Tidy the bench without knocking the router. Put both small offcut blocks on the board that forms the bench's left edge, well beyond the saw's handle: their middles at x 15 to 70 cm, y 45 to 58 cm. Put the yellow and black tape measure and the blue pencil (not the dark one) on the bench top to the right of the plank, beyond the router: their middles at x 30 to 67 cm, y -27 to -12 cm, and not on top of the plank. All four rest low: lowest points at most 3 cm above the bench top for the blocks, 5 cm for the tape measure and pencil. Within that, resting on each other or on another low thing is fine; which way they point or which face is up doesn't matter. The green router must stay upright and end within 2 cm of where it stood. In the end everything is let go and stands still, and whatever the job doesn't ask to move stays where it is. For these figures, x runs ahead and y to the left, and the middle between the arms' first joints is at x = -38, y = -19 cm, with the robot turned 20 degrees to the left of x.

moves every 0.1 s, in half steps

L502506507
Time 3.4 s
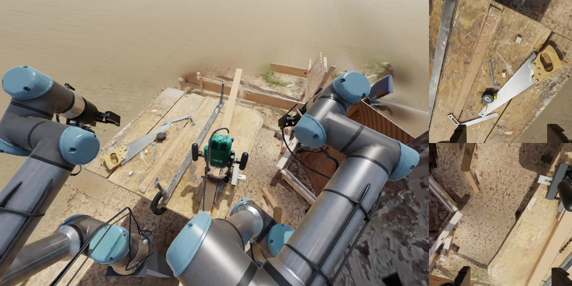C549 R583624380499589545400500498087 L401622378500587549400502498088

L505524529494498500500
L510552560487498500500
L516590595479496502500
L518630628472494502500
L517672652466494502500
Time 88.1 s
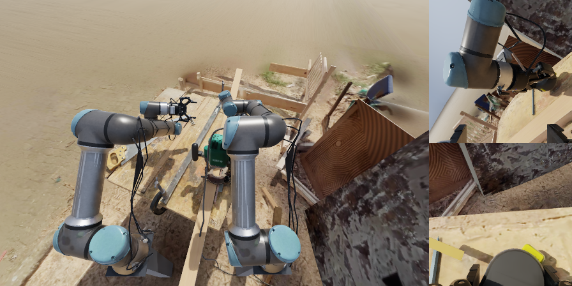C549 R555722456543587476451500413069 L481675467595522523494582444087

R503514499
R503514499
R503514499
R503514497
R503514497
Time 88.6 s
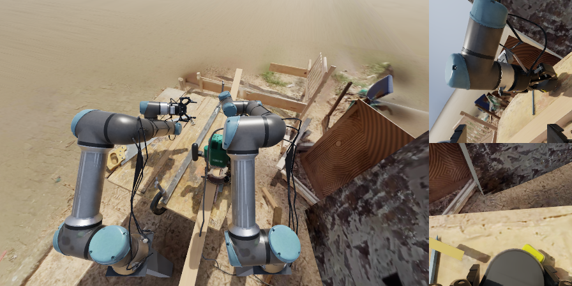C549 R555723456543587476451500413069 L481675467595522523494582444087

R503514497
R503514497
R503512499
R503510499
R503508499
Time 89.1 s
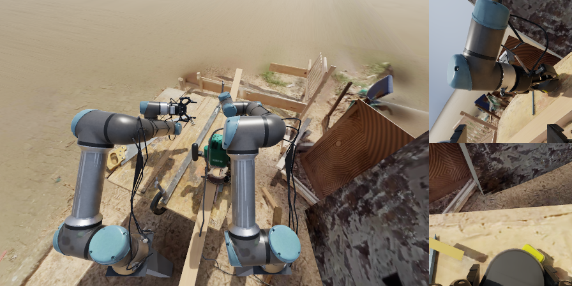C549 R555724456544587476451500413069 L481675467595522523494582444087

R503506499
R503506499
R503504499
R503504499
hold
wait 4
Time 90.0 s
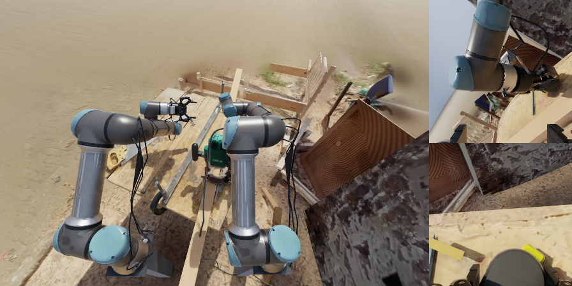C549 R555725456544587476452500413069 L481675467595522523494582444087

R500498500500500500518
R500496500500500500518
R500496500500500500518
R500494500500500500518
R500482500500500500518
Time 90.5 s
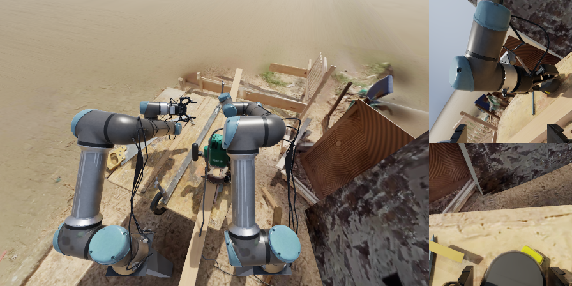C549 R555725456544586475452500413084 L481675467595522523494582444087

R499470502500500500505
R499458502
R499452502
R499448502
R499448502
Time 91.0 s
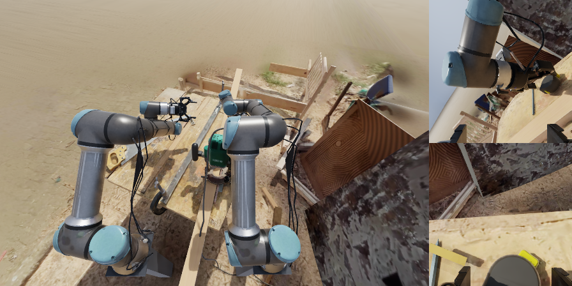C549 R555720456544586475452499413087 L481675467595522523494582444087

R499446502
R499452502
R499452502
R499452502
R499450502
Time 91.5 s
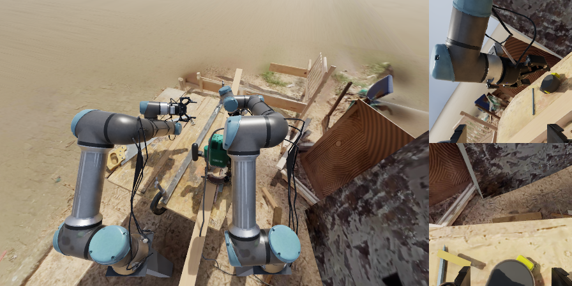C549 R555713456544586475452499413087 L481675467595522523494582444087

R499448502
R499446502
R499452502
R499464502
R499476502
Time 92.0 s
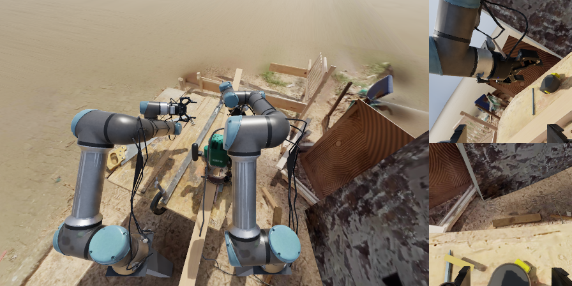C549 R555706456544586475452499413087 L481675467595522523494582444087

R499484502
R499490502
R499494502
hold
hold
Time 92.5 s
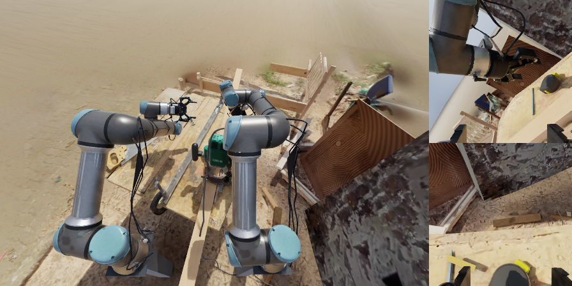C549 R555705456544586475452500413087 L481675467595522523494582444087

hold
hold
hold
hold
hold
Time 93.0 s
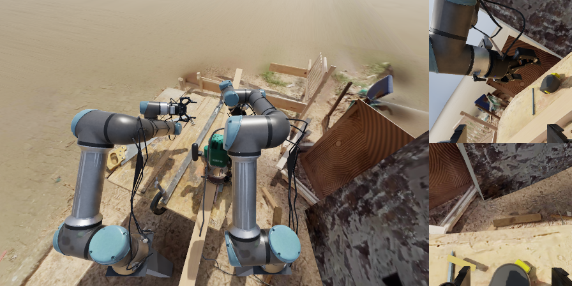C549 R555705456544587476452500413087 L481675467595522523494582444087

hold
hold
hold
hold
hold
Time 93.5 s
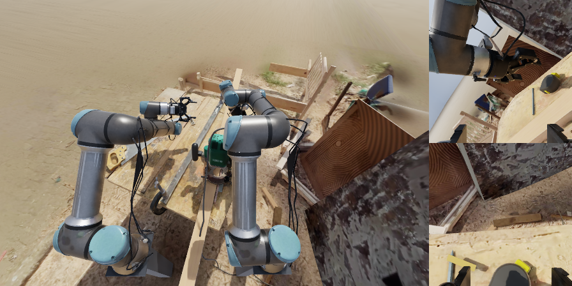C549 R555705456544587476452500413087 L481675467595522523494582444087

hold
hold
hold
hold
hold
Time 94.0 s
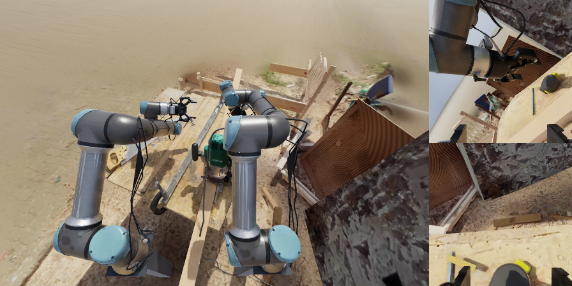C549 R555705456544587476452500413087 L481675467595522523494582444087

done
